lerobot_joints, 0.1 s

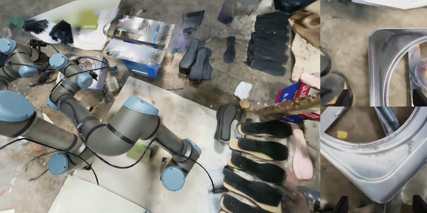R joints -30 -130 -68 -68 90 17, 500 291 128, 7 7 -100, 68 -73 0, 87. L joints -53 -113 -98 -47 81 38, 631 563 139, 29 -1 -96, -3 -100 0, 87. Camera 190 -261 980, 22 8 -97, 11 -99 -5
{"right_j1.pos": -30.0, "right_j2.pos": -129.5, "right_j3.pos": -67.9, "right_j4.pos": -68.4, "right_j5.pos": 89.6, "right_j6.pos": 16.7, "right_grip.pos": 99, "left_j1.pos": -52.6, "left_j2.pos": -112.6, "left_j3.pos": -97.6, "left_j4.pos": -47.1, "left_j5.pos": 80.9, "left_j6.pos": 37.7, "left_grip.pos": 99}

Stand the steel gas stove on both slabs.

{"right_j1.pos": -29.9, "right_j2.pos": -129.6, "right_j3.pos": -68.0, "right_j4.pos": -68.3, "right_j5.pos": 89.7, "right_j6.pos": 16.7, "right_grip.pos": 100, "left_j1.pos": -52.6, "left_j2.pos": -112.6, "left_j3.pos": -97.6, "left_j4.pos": -47.0, "left_j5.pos": 81.0, "left_j6.pos": 37.7, "left_grip.pos": 100}
